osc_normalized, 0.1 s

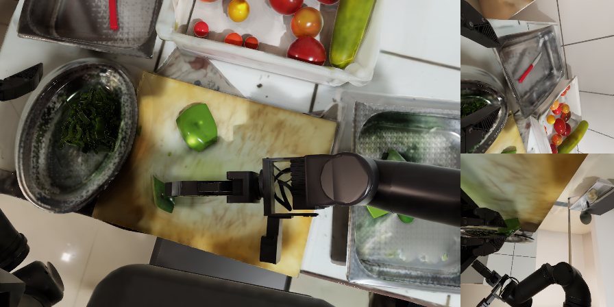R 208 125 59, -24 93 -29, -13 26 96, 14. L 374 444 134, 76 -30 -58, -37 -93 1, 103. Camera 168 5 770, 19 5 -98, 27 -96 0

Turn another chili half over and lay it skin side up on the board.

[0.003, -0.005, -0.005, -0.006, -0.001, 0.001, 0.75, 0.000, 0.000, 0.000, 0.000, 0.000, 0.000, -1.00]
